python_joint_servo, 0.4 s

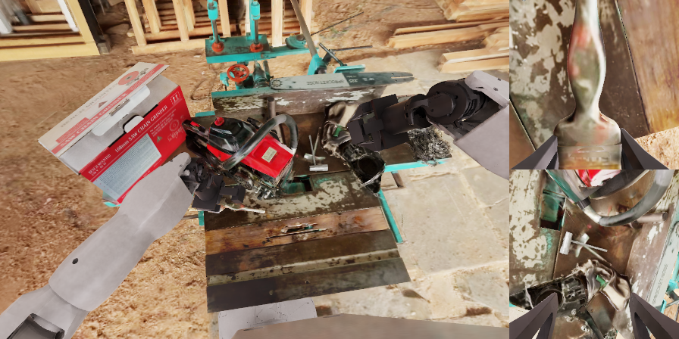R joints -18 -66 28 126 16 -27 64, 493 -238 310, 40 29 -87, 87 19 46, 59. L joints 19 39 -45 -101 -37 23 83, 454 131 65, -6 -18 -98, -95 31 1, 46. Torso joints -38. Base. Head -8 61. Camera 168 54 788, 47 -6 -88, -13 -99 0
right.servo_j([-0.315, -1.153, 0.493, 2.192, 0.280, -0.474, 1.116])
right.gripper.move(0.059)
left.servo_j([0.333, 0.673, -0.790, -1.759, -0.653, 0.397, 1.443])
left.gripper.move(0.046)
torso.move(-0.038)
base.move(0.000, 0.000, 0.000)
head.move(-0.141, 1.071)

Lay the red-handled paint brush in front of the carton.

right.gripper.move(0.060)
left.servo_j([0.452, 0.697, -0.789, -1.530, -0.547, 0.197, 1.406])
left.gripper.move(0.001)
head.move(-0.141, 1.072)
